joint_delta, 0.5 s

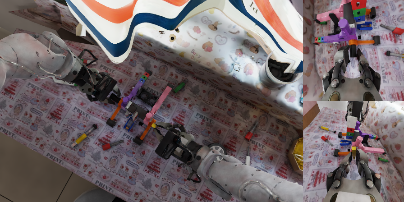R joints -6 -83 -61 -77 -12 11 -45, 341 106 62, 17 95 -27, 97 -12 21, 10. L joints 5 -47 57 -60 61 -16 56, 365 266 33, 1 -78 -63, -97 13 -19, 19. Camera 202 52 1030, 20 11 -97, 46 -89 0

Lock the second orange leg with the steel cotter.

R498500500502500499497511 L497521496466509562478515
